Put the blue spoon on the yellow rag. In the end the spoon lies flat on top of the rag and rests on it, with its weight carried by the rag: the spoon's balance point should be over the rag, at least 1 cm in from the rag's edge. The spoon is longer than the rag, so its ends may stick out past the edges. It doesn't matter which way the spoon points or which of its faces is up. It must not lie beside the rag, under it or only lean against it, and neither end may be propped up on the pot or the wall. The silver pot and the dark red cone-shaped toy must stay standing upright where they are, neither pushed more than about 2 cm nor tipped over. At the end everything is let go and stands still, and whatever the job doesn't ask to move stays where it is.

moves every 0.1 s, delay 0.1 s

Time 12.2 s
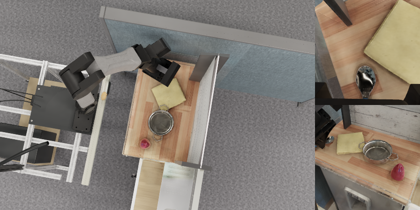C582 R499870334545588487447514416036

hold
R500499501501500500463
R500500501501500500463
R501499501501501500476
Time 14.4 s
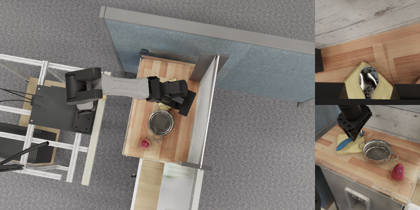C582 R511866307546589496460516410016

R498503501
R498503501
R497503501
R498502501
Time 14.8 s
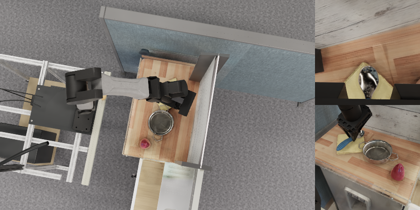C582 R511867307547588496460517410016

R499501501
hold
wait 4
R500500500500499500519
R500500500500500500519
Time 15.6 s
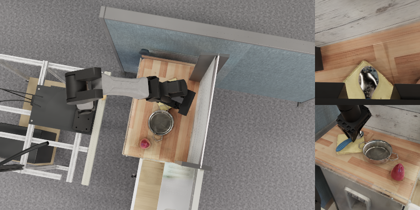C582 R511867307546589496461516409016

R500500500500500500518
hold
hold
hold
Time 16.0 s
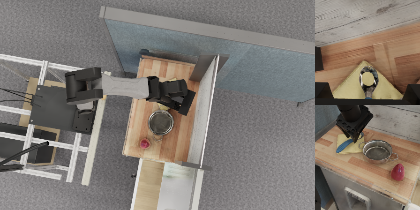C582 R511867307546588496461516409033

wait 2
R500488500500500499510
R501476501500500498510
R487460504500501501508
R475445506500502503500
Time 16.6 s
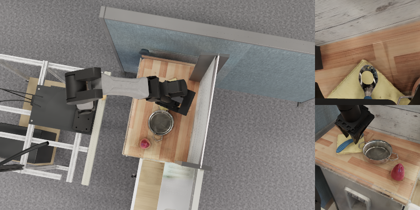C582 R510866307545589496462516409045

R475446510500501500500
R478457511500501499500
R482478506
R487490501500503503500
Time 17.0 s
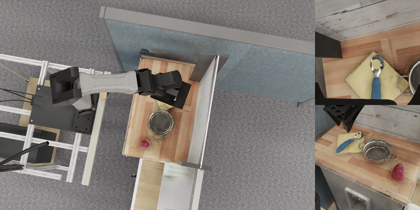C582 R506852311549587497464517408045

R493493497500503502500
R497492497500503500500
R499491498
R499491498
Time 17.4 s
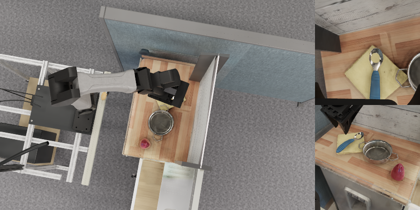C582 R503852312546589497464516408045

R500491498
R502491499
R502494499
R501498499
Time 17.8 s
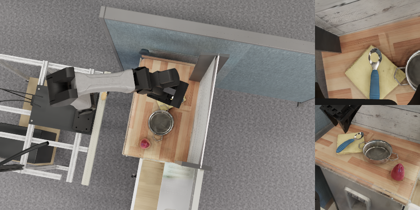C582 R503850311547588496462516409045

hold
hold
hold
hold
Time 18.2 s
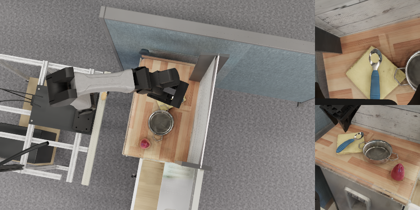C582 R503849311547588496462516409045

hold
hold
hold
hold
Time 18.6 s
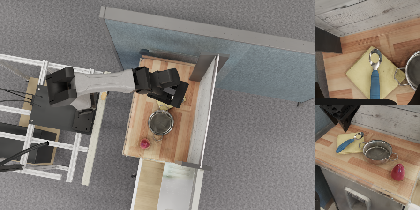C582 R503849311547588496462516409045

hold
hold
hold
hold
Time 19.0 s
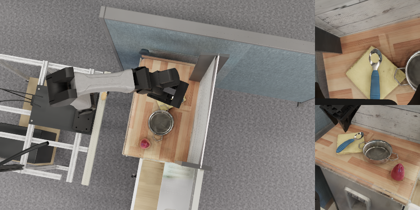C582 R503849311547588496462516409045

done
